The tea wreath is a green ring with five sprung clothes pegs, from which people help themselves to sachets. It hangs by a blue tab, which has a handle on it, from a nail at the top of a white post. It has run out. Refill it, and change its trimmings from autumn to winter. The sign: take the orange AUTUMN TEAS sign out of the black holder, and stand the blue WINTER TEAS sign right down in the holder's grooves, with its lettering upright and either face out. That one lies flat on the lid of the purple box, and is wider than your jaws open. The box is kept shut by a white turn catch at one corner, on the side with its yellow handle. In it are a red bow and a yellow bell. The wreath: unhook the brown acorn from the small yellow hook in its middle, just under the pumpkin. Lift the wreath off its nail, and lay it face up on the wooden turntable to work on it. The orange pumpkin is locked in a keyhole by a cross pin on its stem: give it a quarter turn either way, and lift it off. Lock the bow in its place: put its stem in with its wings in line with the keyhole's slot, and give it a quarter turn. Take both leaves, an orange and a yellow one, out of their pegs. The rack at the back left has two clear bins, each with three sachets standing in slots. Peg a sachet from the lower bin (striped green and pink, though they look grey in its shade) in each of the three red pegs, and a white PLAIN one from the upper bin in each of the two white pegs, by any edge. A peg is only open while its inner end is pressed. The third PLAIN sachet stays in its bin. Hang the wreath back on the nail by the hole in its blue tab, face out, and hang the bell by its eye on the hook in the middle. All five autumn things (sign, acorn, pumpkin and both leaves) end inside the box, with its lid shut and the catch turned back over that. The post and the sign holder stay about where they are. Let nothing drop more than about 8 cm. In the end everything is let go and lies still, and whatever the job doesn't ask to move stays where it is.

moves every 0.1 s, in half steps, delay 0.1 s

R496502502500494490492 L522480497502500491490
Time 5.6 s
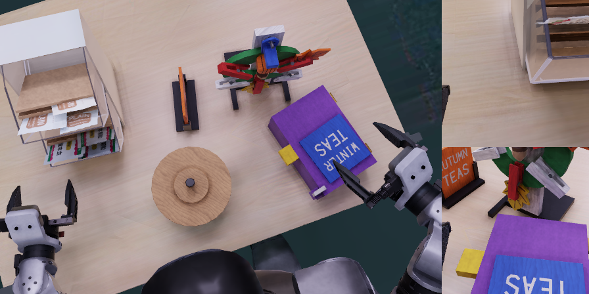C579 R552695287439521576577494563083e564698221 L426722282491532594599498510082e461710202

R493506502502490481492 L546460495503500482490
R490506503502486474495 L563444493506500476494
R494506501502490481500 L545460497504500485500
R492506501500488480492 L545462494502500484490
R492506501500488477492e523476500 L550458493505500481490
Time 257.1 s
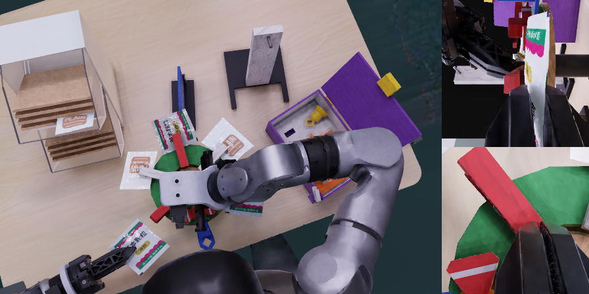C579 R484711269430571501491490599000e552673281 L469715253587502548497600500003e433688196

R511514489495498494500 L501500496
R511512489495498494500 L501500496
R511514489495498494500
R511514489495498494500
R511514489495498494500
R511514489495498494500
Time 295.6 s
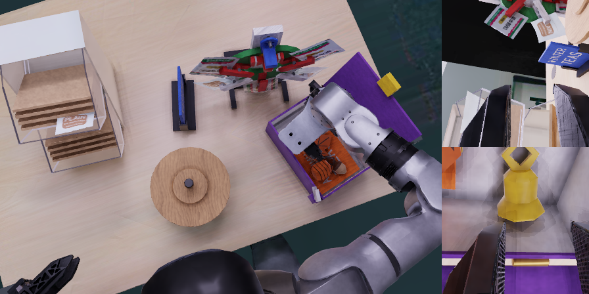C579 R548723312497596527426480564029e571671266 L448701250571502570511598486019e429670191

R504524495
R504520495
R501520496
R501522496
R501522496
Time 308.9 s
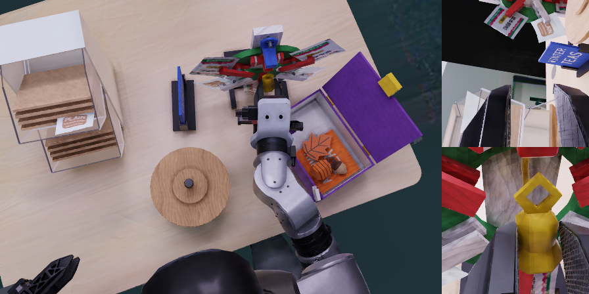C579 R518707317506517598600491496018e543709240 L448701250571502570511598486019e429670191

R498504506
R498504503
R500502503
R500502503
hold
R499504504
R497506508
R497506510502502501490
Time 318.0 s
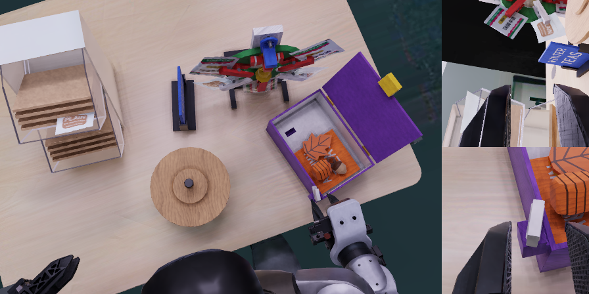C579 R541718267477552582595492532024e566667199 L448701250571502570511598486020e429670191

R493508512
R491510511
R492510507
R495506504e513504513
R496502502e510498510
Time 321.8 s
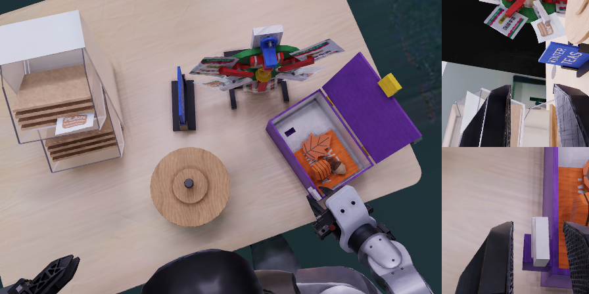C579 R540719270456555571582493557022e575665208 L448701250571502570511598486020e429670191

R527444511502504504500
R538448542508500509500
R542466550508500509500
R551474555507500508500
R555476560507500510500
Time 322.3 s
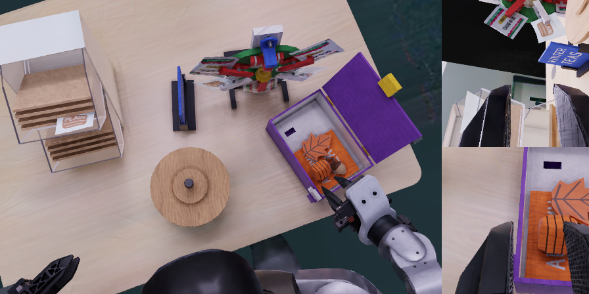C579 R545710274453552571582495558022e576659210 L448701250571502570511598486020e429670191

R561474568509500512500
R566472566507504513500
R568468563505506514500
R568466563505508514500
R578454565500514520512
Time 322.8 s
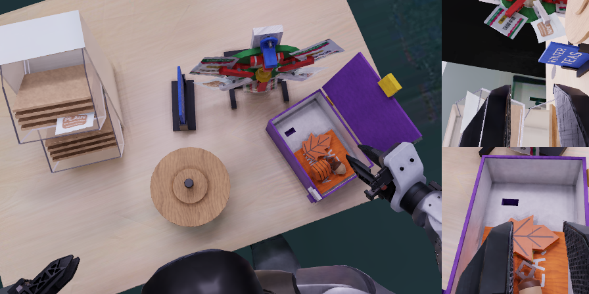C579 R555705286446543572580501560022e580662219 L448701250571502570511598486020e429670191

R589442568496518525512
R599430569490522530518
R601422568489526534512
R575442547493520525507
R545464527499514514500
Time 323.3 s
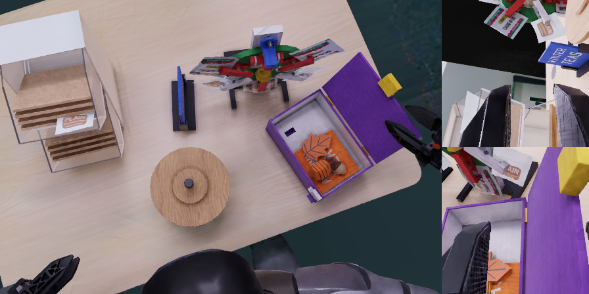C579 R570694299444537574583521552044e583661230 L448701250571502570511598486020e429670191

R520482510502508504500
R511488509503506500500
R508486509503504500500
R508488509
R510488507
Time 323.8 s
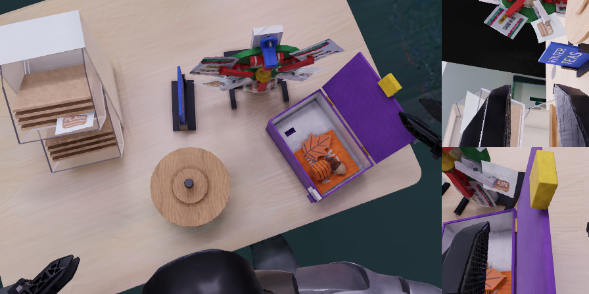C579 R573692300445536575584525549045e583660232 L448701250571502570511598486020e429670191

R510488507504504501500
R510488507504504501500
R510488507503504500500
R511488509504506498500
R510488510506506499500
R511488509506506499500
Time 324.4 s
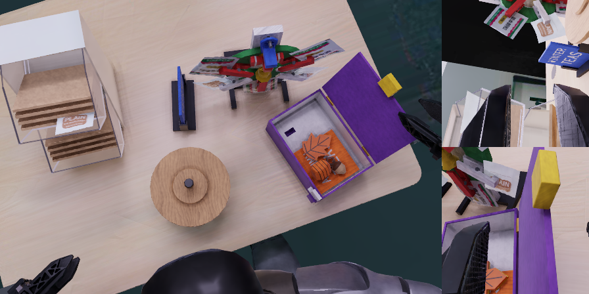C579 R573692300445536575584525549045e583660232 L448701250571502570511598486020e429670191

R510488507
R510488507
R508488509
R510488507
R511488509
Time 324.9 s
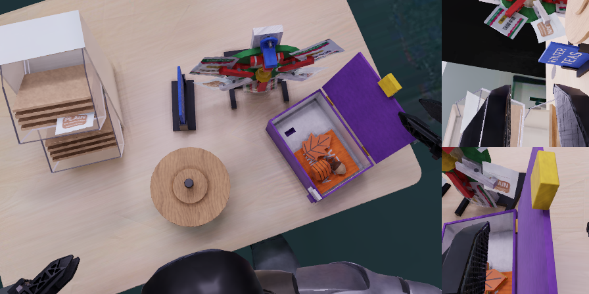C579 R573692300445536576584525549045e583661233 L448701250571502570511598486020e429670191

R510488507
R511488509
R510488507
R511488509
R508488509
R511488509
R510488507
R496498528
R483508548503502500500
R474518563
R477522563
R472510534500504497500
R464494508501500496500
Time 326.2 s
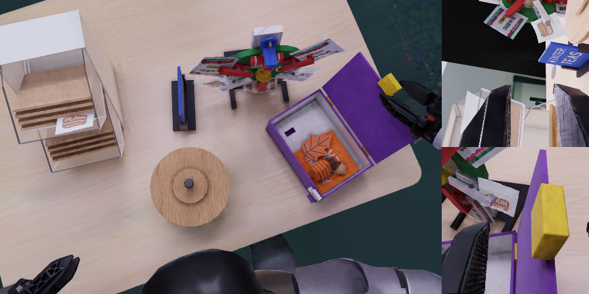C579 R566696309444535575583525550045e583663239 L448701250571502570511598486020e429670191

R449476481506490489500
R443462469511482486500
R459464478513482487500
R457472477514480485500
R453484469513476483500
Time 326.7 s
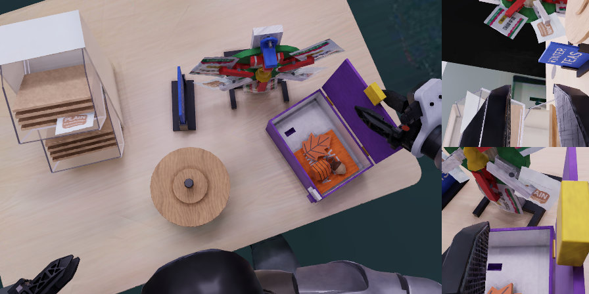C579 R556694303439539569579518559045e583661235 L448701250571502570511598486020e429670191

R459488471512480484500
R458496470512478484500
R456504466513476483500
R462504471512480484500
R461514472509482485500
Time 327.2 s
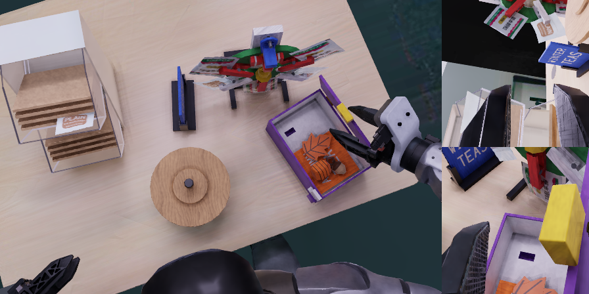C579 R546695295431541559567507574045e583660231 L448701250571502570511598486020e429670191

R458524470505482484500
R465524473502486484500
R467534474492492481500
R461542475483498477500e501492521
R469540478482500481500e500494523
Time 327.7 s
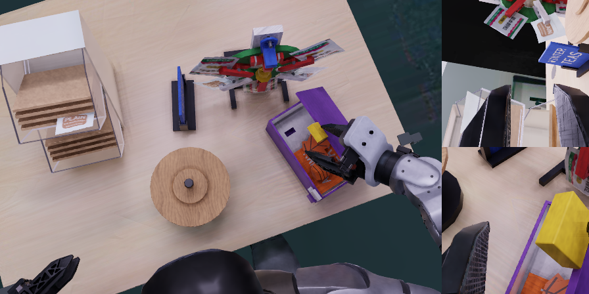C579 R537700288429549551558500581045e583659231 L448701250571502570511598486020e429670191

R476544482479502481500
R483546489482504481500
R483548489482502481500
R492530497489504489500
R497528500491504488500
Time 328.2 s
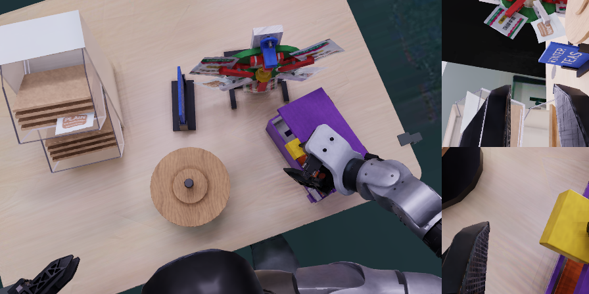C579 R531709283436565541557504582045e582657238 L448701250571502570511598486020e429670191

R500526503493506490500
R500528503493504490500
R502522504495504491500
R504518508496504492500
R504514511498504493500
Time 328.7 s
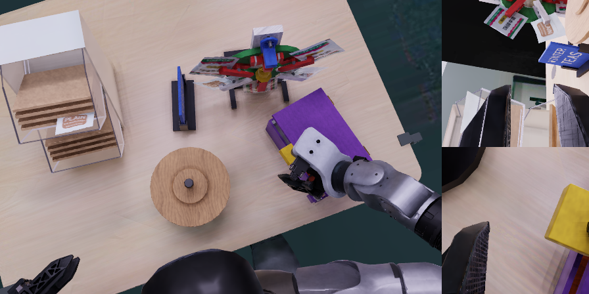C579 R530714281441572536557506582045e581655244 L448701250571502570511598486020e429670191

R504512511498504493500
R504512511499504494500
R504512511499504494500
R503510512501504496500
R503504512
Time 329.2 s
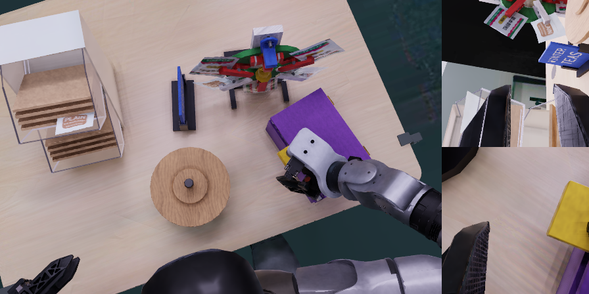C579 R529717281443575534557507582045e580654248 L448701250571502570511598486020e429670191

R505500514
R506498515
R506498515
R505498514
R505496514
R505496514
R505496514
R506498512
R506498512
R505498514
R505498514
R506498512
R505496514
R505496514
R505496514
R505498514
R506498512
R504498511
R505498514
R505498514
R505496514
R505496514
R505496514
R506498512
R506498512
R505502514502504497500
R505506514501502496500
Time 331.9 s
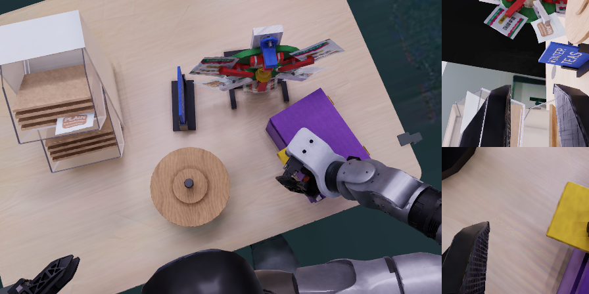C579 R529718281444576534558507581045e580653249 L448701250571502570511598486020e429670191

R506510515
R508510516501504496500
R508510516501504496500
R506508515501504496500
R505510516502504494500
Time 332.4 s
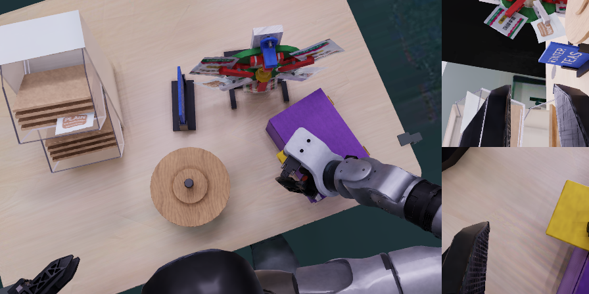C579 R529720281445578531557507582045e578652252 L448701250571502570511598486020e429670191

R505510516502504494500
R508510516502504494500
R500500500500500500500
R500500500
hold
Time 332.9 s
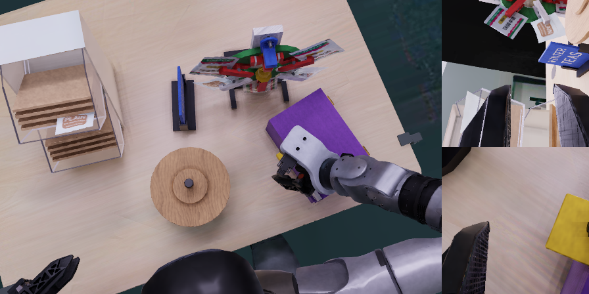C579 R528720281445577532558508581045e576650256 L448701250571502570511598486020e429670191

R504502505
R505502506
R505502506
R506474505
R508448506
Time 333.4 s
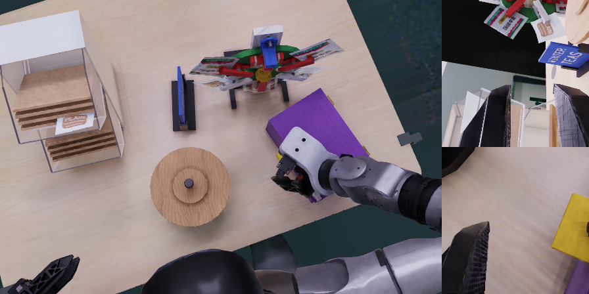C579 R527720281445578531557508582045e576651255 L448701250571502570511598486020e429670191

R513448503505486496500
R520464497506470492500
R526478500510462493500
R529484502512460494500
R532488504514458495500
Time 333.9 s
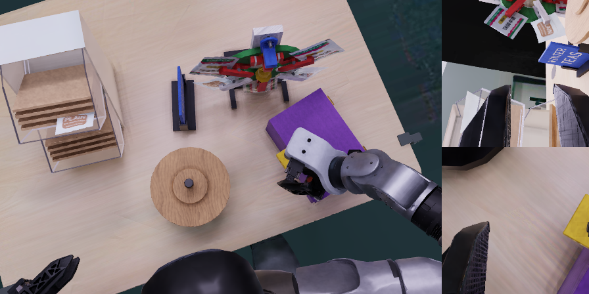C579 R530712278440577521543509590045e581655246 L448701250571502570511598486020e429670191

R529488505514458495500
R530490503514458495500
R530492503512458497500
R530494503512458497500
R530496500511458499500
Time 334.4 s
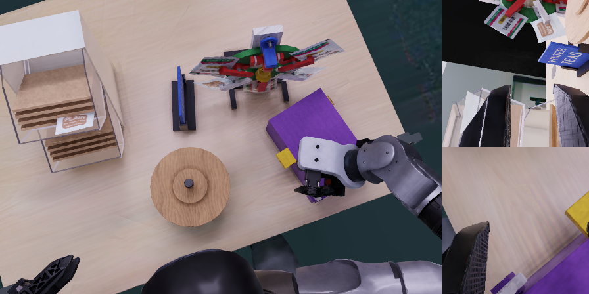C579 R535710277435576505511502599045e581656245 L448701250571502570511598486020e429670191

R528498499511458499500
R530500500511458499500
R529502502512458497500
R528504499512458497500
R526504500511460499495
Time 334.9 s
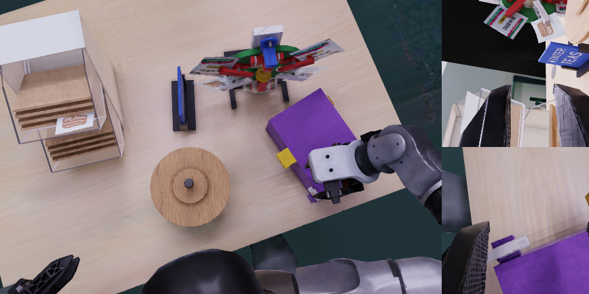C579 R541711276437577488477497597045e581655247 L448701250571502570511598486020e429670191

R524504501508466499495
R520504503508474499500
R515502507506486499500
R512500507506486499500
R513500510507484498500
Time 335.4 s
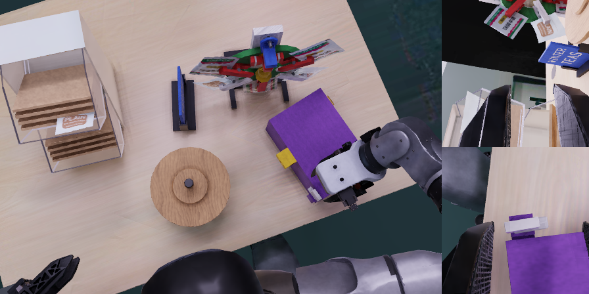C579 R545712274441577476456494590041e580655250 L448701250571502570511598486020e429670191

R514500508508482499500e497500510
R515502507508482499500e497502510
R512502507506490499500
R510502507
R504498511
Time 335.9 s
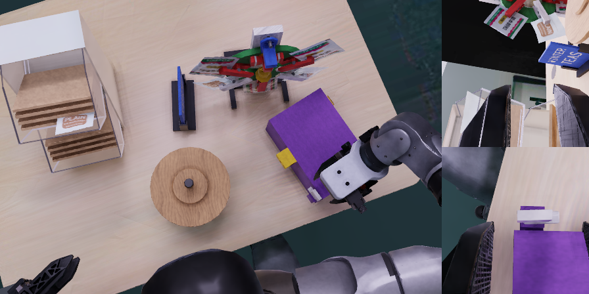C579 R547713274444578470444492583041e579654252 L448701250571502570511598486020e429670191

R502496514
R501496516506502499500
R502498514506504499500
R502498514
R501496516506504499500
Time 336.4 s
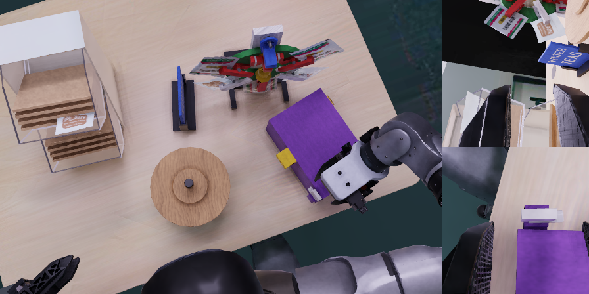C579 R547713274445578470444492582041e579654252 L448701250571502570511598486020e429670191

R501496516
R502496514
R502498514
R502498514
R502498514
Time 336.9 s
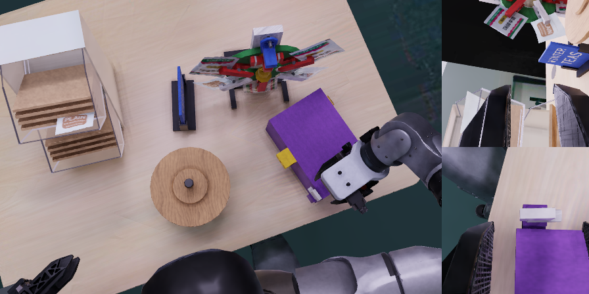C579 R547713274445578470444492583041e579655252 L448701250571502570511598486020e429670191

R502496514
R501496516
R499496514
R501498511
R501498511
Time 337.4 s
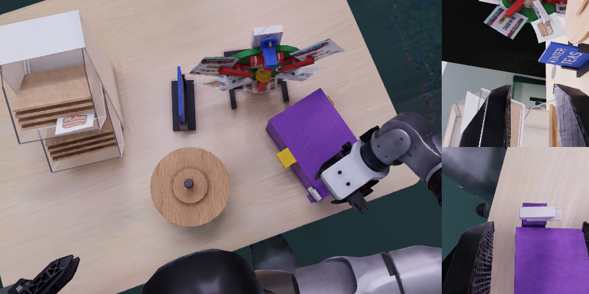C579 R547713274445578471444492582041e579654252 L448701250571502570511598486020e429670191

R501498511
R500498510
R500496510
R500496510
R500498510
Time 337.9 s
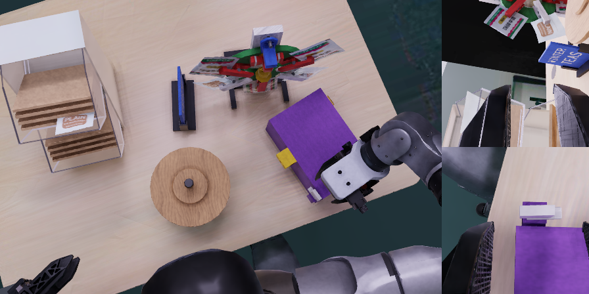C579 R547713274445578471444491582041e579654252 L448701250571502570511598486020e429670191

R500498510
R501498508
R501498508
R501498508
R496510505503504500494
R492518504503504500494
R491524498
R496518499
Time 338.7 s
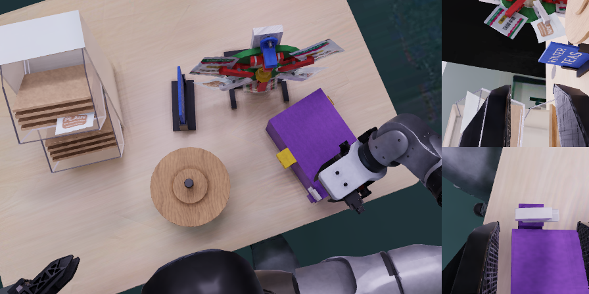C579 R546714274445578472445491583035e578654253 L448701250571502570511598486020e429670191

R497516498
R497512500
R497514500
R497514500
R497514500
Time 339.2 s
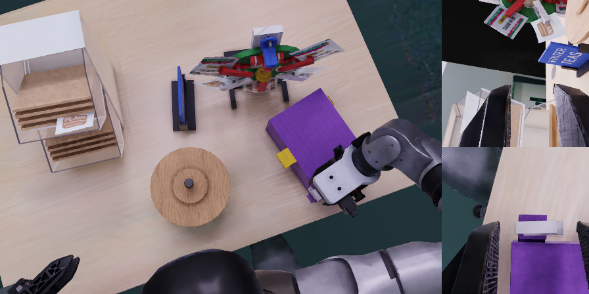C579 R545717273444578472444491583035e578655254 L448701250571502570511598486020e429670191

R499510502
R499506504
R501502508
R501500508503502500474
R501500508503502500474
